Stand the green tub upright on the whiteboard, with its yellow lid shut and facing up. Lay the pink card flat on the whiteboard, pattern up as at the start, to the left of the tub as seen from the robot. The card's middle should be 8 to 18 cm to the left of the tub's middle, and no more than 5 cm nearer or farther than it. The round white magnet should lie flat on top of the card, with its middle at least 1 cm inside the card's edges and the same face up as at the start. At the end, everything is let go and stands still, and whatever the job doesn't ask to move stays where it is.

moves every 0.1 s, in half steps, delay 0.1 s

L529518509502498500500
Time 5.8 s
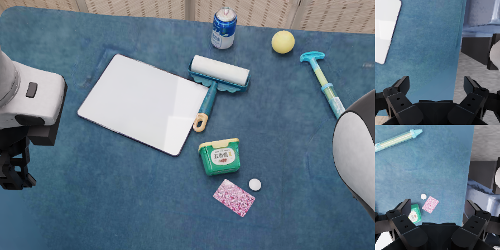C561 R565640306499600502493502400085e558557187 L438642312499600498497498400085e433557196

L559536520504496500500
L590558530506494499500
L594562534506494499500
L596560534506494499500
L596558532506494501500
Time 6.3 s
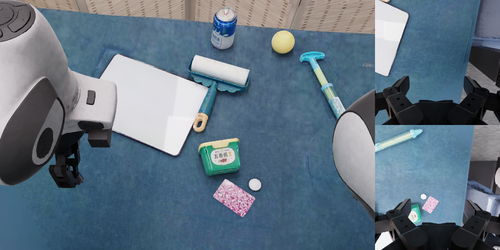C561 R565640306499600502493502400085e558557187 L460656319499600504502504400085e436553208

L596560534506494501500
L596560534506492499500
L597560536506492497500
L596558534506494499500
L596558534506494501500
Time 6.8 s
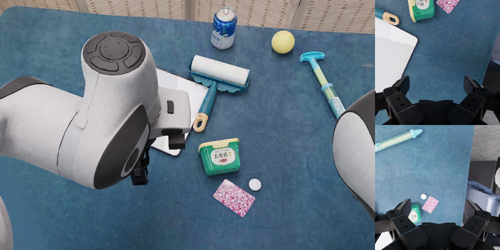C561 R565640306499600502493502400085e558557187 L482670326499600508507508401085e441550227

L595558536506494501500
L593560538508494499500
L593560538508492501500
L595560536506492501500
L597558536506494501500
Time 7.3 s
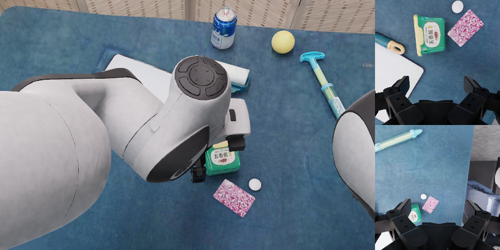C561 R565640306499600502493502400085e558557187 L507685333498599514513514402085e448553252

L580550533506494499500
L565542527506496501500
L532520515
L509504507
L494498503
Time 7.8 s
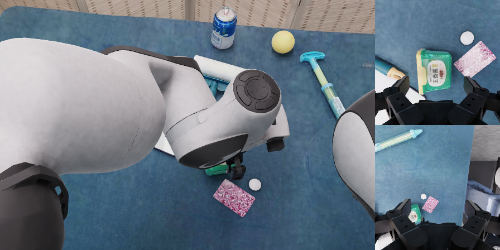C561 R565640306499600502493502400085e558557187 L521694338497598517515517403085e454560269

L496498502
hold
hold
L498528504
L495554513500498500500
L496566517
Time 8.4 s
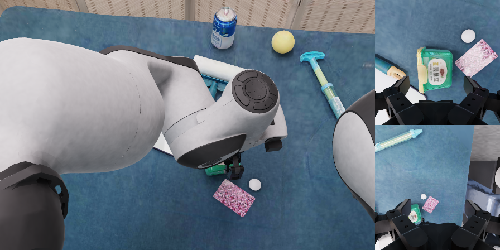C561 R565640306499600502493502400085e558557187 L519698339497599517516517403085e454561270

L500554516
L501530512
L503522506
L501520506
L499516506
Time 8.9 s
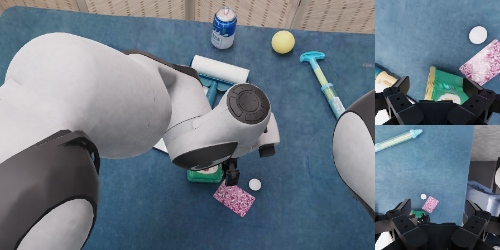C561 R565640306499600502493502400085e558557187 L519707341497598517516517403085e457566277

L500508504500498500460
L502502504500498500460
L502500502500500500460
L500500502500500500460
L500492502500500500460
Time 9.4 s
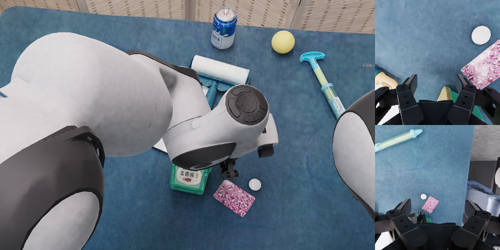C561 R565640306499600502493502400085e558557187 L519708341497598517516517403051e457567278

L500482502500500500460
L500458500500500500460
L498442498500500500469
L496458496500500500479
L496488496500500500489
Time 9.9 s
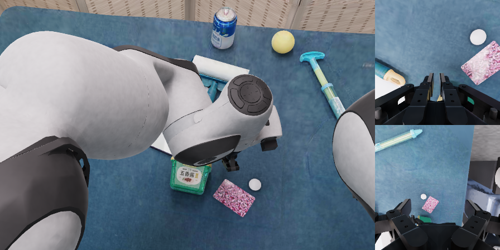C561 R565640306499600502493502400085e558557187 L519699342497598518516518403001e455564274

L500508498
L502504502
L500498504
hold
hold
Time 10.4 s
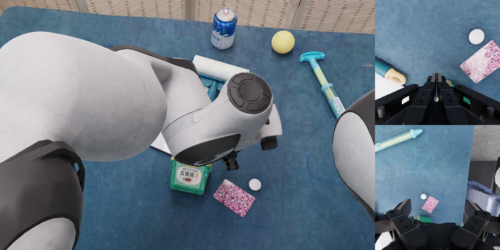C561 R565640306499600502493502400085e558557187 L519700341497598517516517403001e455563273

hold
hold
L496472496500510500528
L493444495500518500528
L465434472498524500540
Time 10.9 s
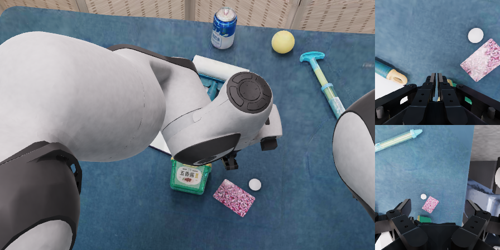C561 R565640306499600502493502400085e558557187 L519695342498598518510518402014e453561269

L438450449498530500540
L422484434498530498540
L422500436500530498540
L446520452500526498540
L466530468500520498533
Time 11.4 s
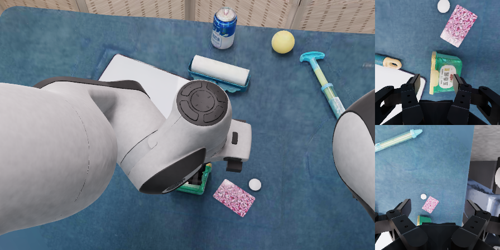C561 R565640306499600502493502400085e558557187 L502690328502598517484517403062e447553254

L487522489500510498524
L496508500500502500514
L504496504
hold
hold
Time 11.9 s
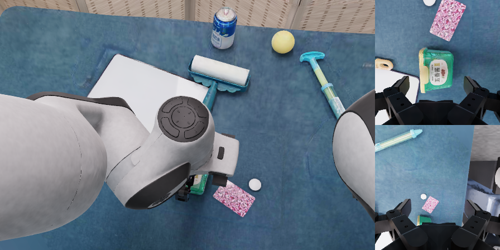C561 R565640306499600502493502400085e558557187 L500693327503598517480518404085e447553255

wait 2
L499526506
L495554513
L500570514
L502560516
L505534509
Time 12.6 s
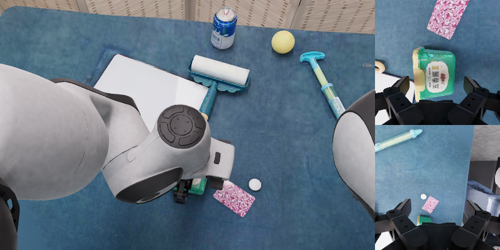C561 R565640306499600502493502400085e558557187 L499705329503599517480517404085e447557265

L505524506
L502520504
L501516506
L502508504500500498460
L504506500500500498460
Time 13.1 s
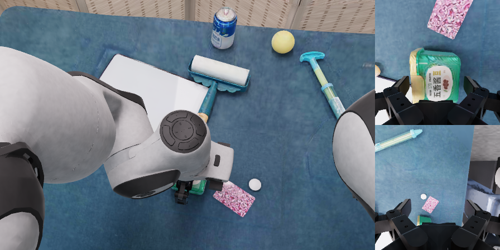C561 R565640306499600502493502400085e558557187 L500708330503598517480518404081e449560270

L502504500500500500460
L500502500500500500460
L500494500498500500460
L500484500498500500460
L500460500500500500460
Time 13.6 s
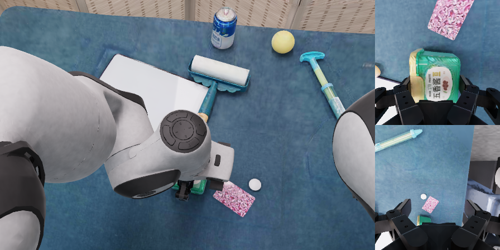C561 R565640306499600502493502400085e558557187 L500707330503599516480517403066e448559268

L500442498
L497460494
L498488496
L500508498
L502504502
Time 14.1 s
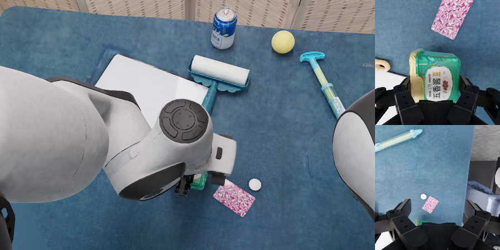C561 R565640306499600502493502400085e558557187 L500700329503599517481517403066e447555262

hold
hold
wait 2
L496486521512492499490
L493472541526486495490
L488472554530484497490
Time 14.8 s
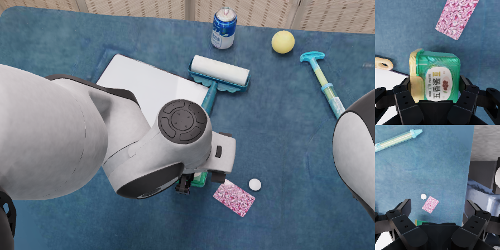C561 R565640306499600502493502400085e558557187 L499697334504597525486526404066e447556263

L487488548526486497490
L489498549522488498490
L493500549522488498490
L490500555524486499490
L491500561528484501490
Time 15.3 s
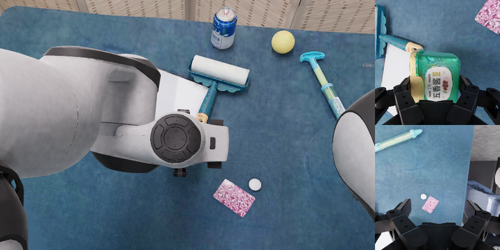C561 R565640306499600502493502400085e558557187 L496694346501589545498545411066e448557265

L490502570532484500490
L488502572532482500490
L485500580536480502490
L483502582539480504490
L485506584539480506490
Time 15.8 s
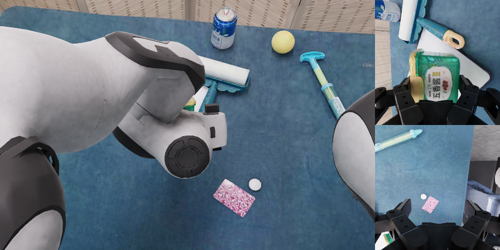C561 R565640306499600502493502400085e558557187 L491694366489570570510571430066e453562272

L485512582537478506490
L485520580537478508490
L488528574535480510490
L493542549529484509490
L496546533525486507490
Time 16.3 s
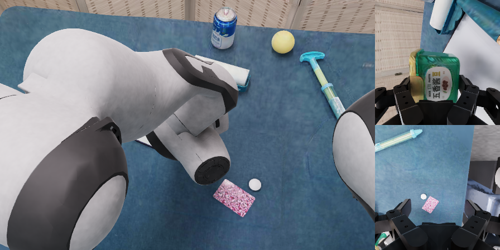C561 R565640306499600502493502400085e558557187 L487699385470544585514590458066e462572282

L498536514513492505490
L501528506504496502490
L500516502
L496514502
L498514500
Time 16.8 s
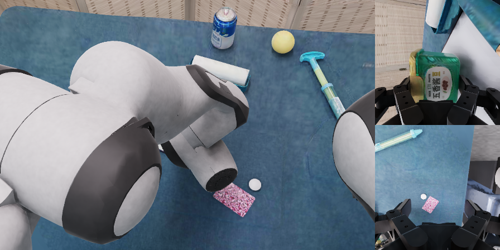C561 R565640306499600502493502400085e558557187 L487706386466539586514592464066e467580288

L500506502
hold
hold
L500500498500500500514
L500498498500500500508
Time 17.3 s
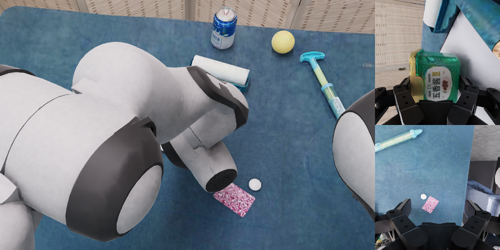C561 R565640306499600502493502400085e558557187 L487707387466538586514592464066e467581288

L502496496500500500508
L503496494
L504496485
L506496477
L509494469
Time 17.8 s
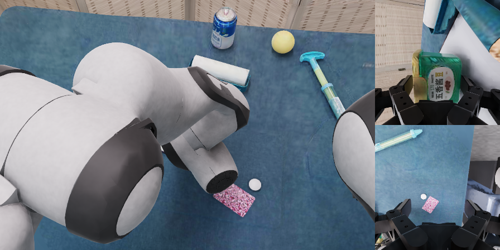C561 R565640306499600502493502400085e558557187 L488706385467539586514592464074e467580287

L511492469
L512480462500500502507
L513470458500500502507
L515450450500498500509
L516436448
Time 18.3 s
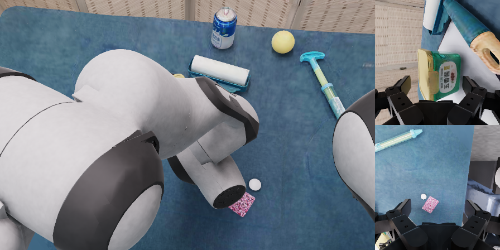C561 R565640306499600502493502400085e558557187 L492702375467539586514592464082e467574281

L515422450
L513416454
L505448473
L499484490
L494510501
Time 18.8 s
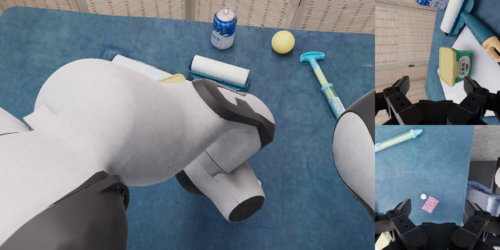C561 R565640306499600502493502400085e558557187 L495687367467539586515592464085e463565271

L496504502
L500494502
L500496498
hold
hold
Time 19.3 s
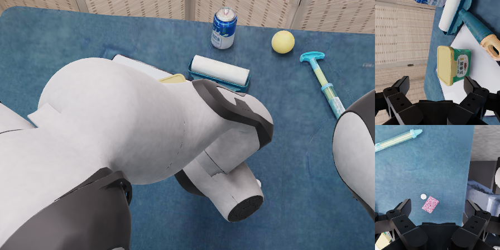C561 R565640306499600502493502400085e558557187 L495688367466539586514592464085e464565271

hold
hold
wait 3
L514508480484514504500
L530518458466526506500
L534520446458530503500
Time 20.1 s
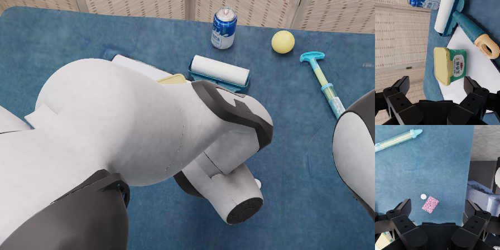C561 R565640306499600502493502400085e558557187 L498690362474548584508588452085e462564270

L531516452460528504500
L533524450458528507494
L535524450458528507494
L533518450458528505494
L533520450458528505500
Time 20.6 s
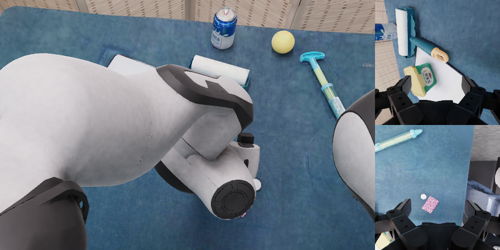C561 R565640306499600502493502400085e558557187 L507695349491575566488564425079e457560267

L531520452460526504500
L531518454464524506500
L529518456466524506500
L528520459466522504500
L526518461466522504500
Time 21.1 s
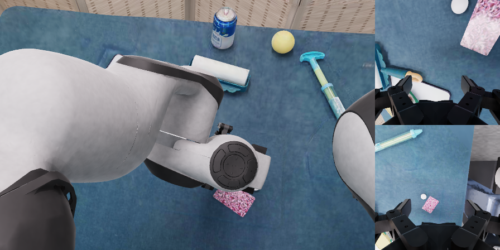C561 R565640306499600502493502400085e558557187 L515700337499592540466537414077e455560268

L526518463468522504500
L529518456466522504500
L531518456464524504500
L533518454460526504500
L535518454460526504500
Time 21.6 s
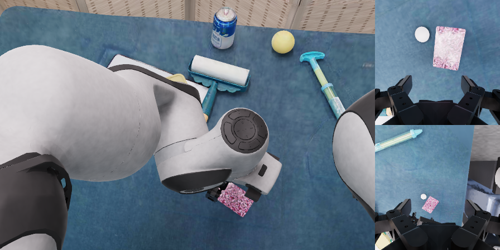C561 R565640306499600502493502400085e558557187 L521704326501599511446509416077e453562272

L525512471476516503500
L511502495492504501500
L499498506
hold
hold
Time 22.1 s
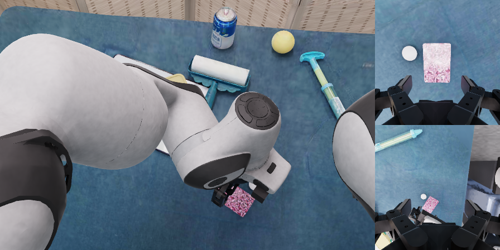C561 R565640306499600502493502400085e558557187 L524706322499600500441499420077e453565278

hold
L500528500
L498558500
L500566500
L502550504
L503520508
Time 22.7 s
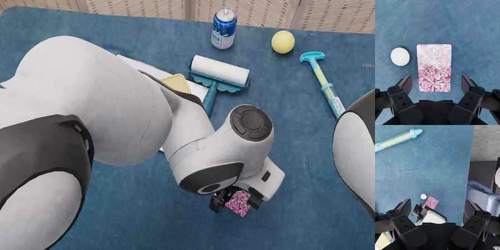C561 R565640306499600502493502400085e558557187 L523716322500600499441499419077e455570282

L502514502
L504512500
L502506502
L502502502500498500460
L502500500500498500460
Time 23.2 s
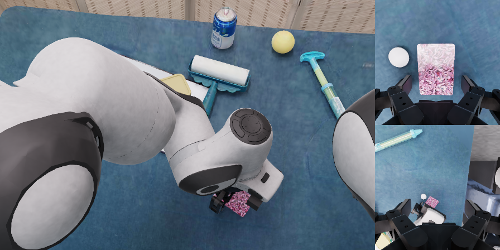C561 R565640306499600502493502400085e558557187 L524718322500600500441500419073e456571284

L500500500500500500460
L500500500500500500460
L498502496500500500460
L498502498500500500460
L498488498500500500460
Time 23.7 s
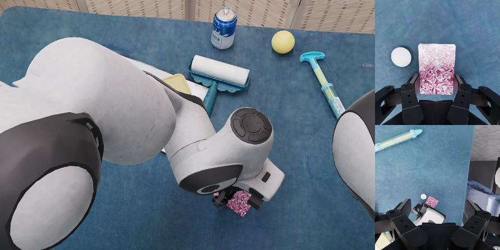C561 R565640306499600502493502400085e558557187 L524717322500600500441500419051e455570283

L498476498500500500460
L498454498
L500438500
L500458500
L500484500
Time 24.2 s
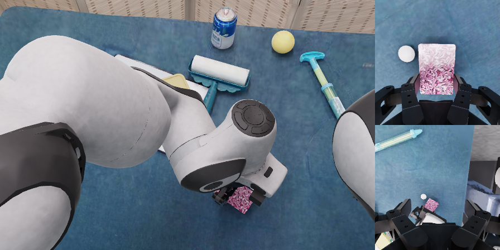C561 R565640306499600502493502400085e558557187 L524708322500600501441500419051e454566279

L500504498
hold
L502496504
hold
hold
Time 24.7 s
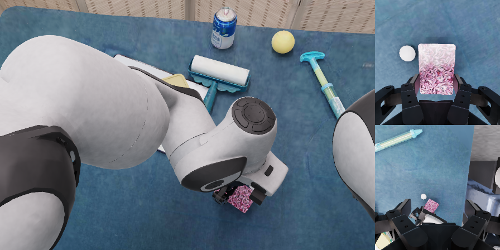C561 R565640306499600502493502400085e558557187 L524708322500600500441500419051e453564276

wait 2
L498466500
L498432502
L474406521
L452408540
L427446565
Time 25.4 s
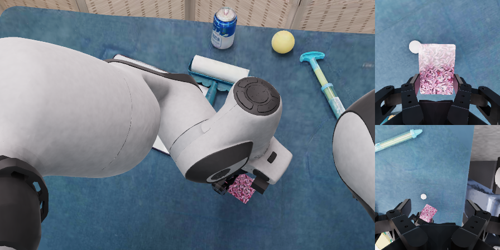C561 R565640306499600502493502400085e558557187 L519692327499600501441500419051e449559269

L418476578
L418500580
L419502584
L419502584
L417502584
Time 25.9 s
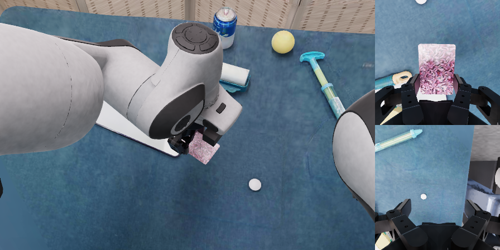C561 R565640306499600502493502400085e558557187 L497689347500600500442500419051e441558269

L417502586
L417502586
L417502586
L417504586
L417504586
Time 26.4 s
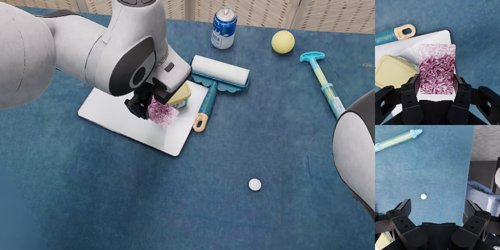C561 R565640306499600502493502400085e558557187 L474689369500600500442500419051e434563278

L417504586
L419520584
L423536581
L444576561
L464600542
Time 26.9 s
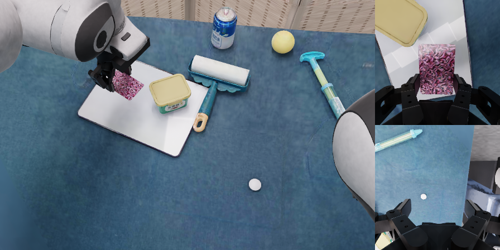C561 R565640306499600502493502400085e558557187 L454696388500600500442500419051e428573289

L490596519
L499576512
L498542504
L498530504
L498522504
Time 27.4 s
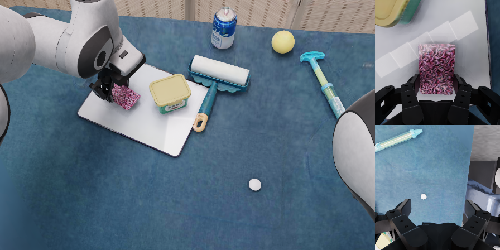C561 R565640306499600502493502400085e558557187 L452714390500600500441500419051e426583297

L500518504
L500512504500500502518
L500506502500500502518
L498504502500500500518
L498504502500500500511
